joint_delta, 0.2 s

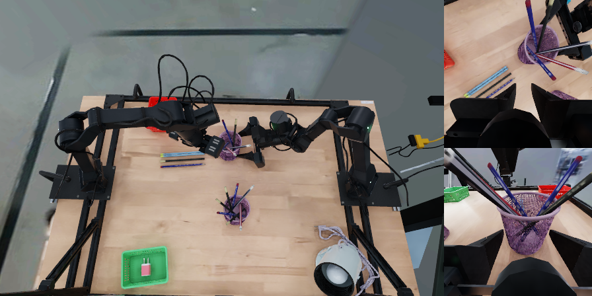R joints -31 117 38 55 -35 -14, 151 -41 51, -9 93 -35, 100 9 -3, 77. L joints 18 101 83 -55 2 -46, 105 81 139, 5 -29 -96, -47 -85 23, 25. Camera -292 24 1036, 40 -1 -92, 2 -100 2

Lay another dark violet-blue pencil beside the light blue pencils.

R500500500500500500460 L487551605437494379501
